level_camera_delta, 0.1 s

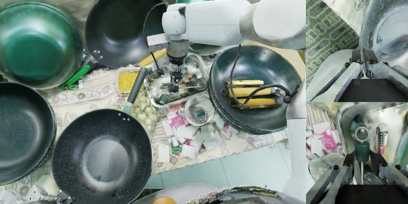R 78 880 407, 2 97 -25, -13 25 96, 29. L -250 857 14, 11 97 20, 54 -23 81, 7. Camera 939, 0 93 37, 100 0 0

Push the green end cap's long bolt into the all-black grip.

R504445531510527510471 L500500500500500500493
